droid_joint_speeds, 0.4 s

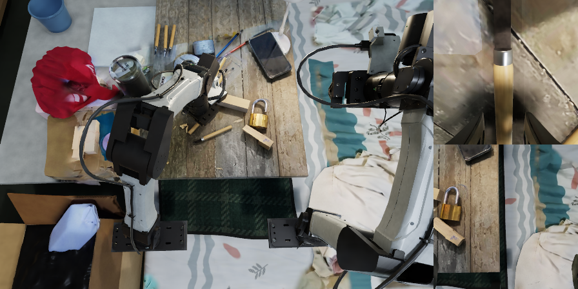R joints -14 77 99 -83 -5 -11, 274 -270 314, 49 -2 -87, -3 -100 1, 98. L joints -23 119 83 -54 0 19, 352 73 18, 0 -1 -100, -66 -75 0, 30. Camera -14 23 824, 33 0 -95, -2 -100 -1

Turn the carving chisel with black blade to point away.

[0.00, 0.00, 0.00, 0.00, 0.00, 0.00, 0.00, 0.00, 0.01, 0.00, 0.01, 0.00, 0.00, 0.69]
